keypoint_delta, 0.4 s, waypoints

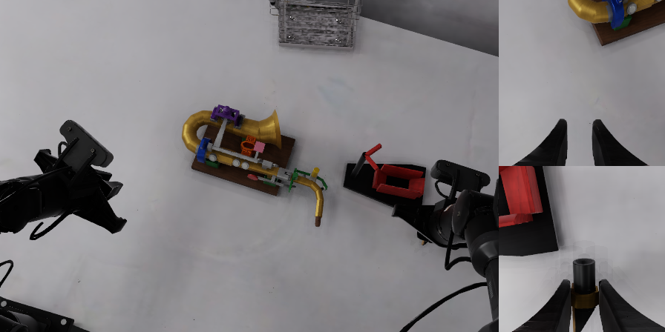R 308 868 204, 5 99 14, 94 1 -34, 18. L -215 764 251, 35 85 40, 75 0 -66, 18. Camera 899, 0 94 34, 100 0 0

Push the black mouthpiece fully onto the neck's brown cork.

R361486461497498497464500515 L500500500497500503503500497
